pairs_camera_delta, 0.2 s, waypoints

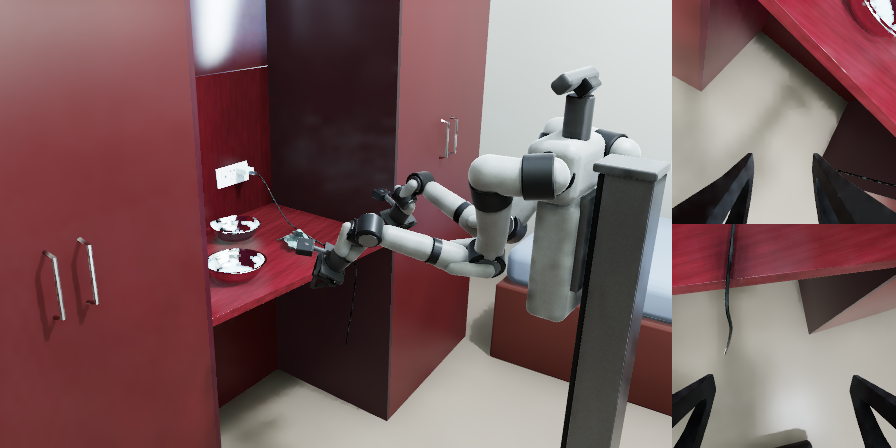R 152 31 2057, -34 61 72, 77 -25 58, 89. L -53 143 1730, -55 54 64, 10 -72 69, 37. Base. Camera 834, 0 -94 -34

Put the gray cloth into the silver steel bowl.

R: position x=-11 y=-1 z=-10 rotation rx=-1.5 ry=+0.5 rz=+0.5 grip=-1 | L: position x=+3 y=-5 z=-2 rotation rx=+1.7 ry=-1.3 rz=-2.2 grip=+1 | base forward=+0 left=+0 turn_left=+0.0
